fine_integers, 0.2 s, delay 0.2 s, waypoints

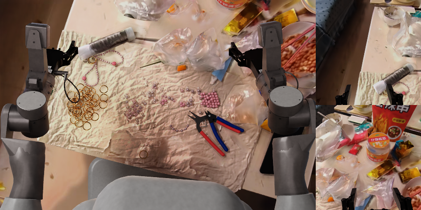R 451 -229 187, 76 14 -64, 15 -99 -3, 70. L 462 250 182, 79 -8 -61, -11 -99 -1, 70. Camera 102 3 1277, 18 0 -98, -2 -100 0
45102,-22893,18749,-27527,-1933,-12896,7020,46237,24960,18173,27776,-1687,13725,7020

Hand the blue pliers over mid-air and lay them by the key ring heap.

40828,-21434,15501,-27761,-2324,-10078,7020,46237,24960,18173,27776,-1687,13725,7020
